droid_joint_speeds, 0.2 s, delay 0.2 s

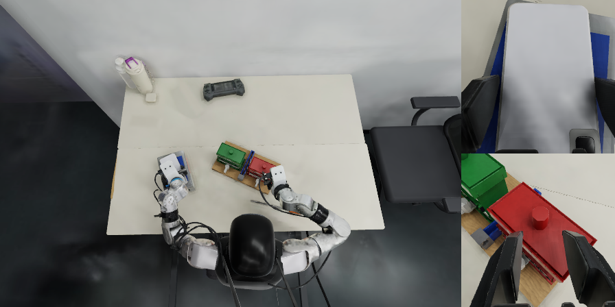R joints -48 -67 33 -36 104 32 -49, 308 -84 149, 75 30 -59, 37 -93 0, 31. L joints -28 43 23 -9 -90 67 70, 319 310 95, 60 35 -72, 51 -86 0, 72. Camera 36 51 1104, 34 2 -94, 3 -100 -1

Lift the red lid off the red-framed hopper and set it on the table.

[0.00, 0.03, 0.02, 0.03, -0.05, 0.01, 0.01, 0.61, 0.00, 0.00, 0.00, 0.00, 0.00, 0.00, 0.00, 0.61]
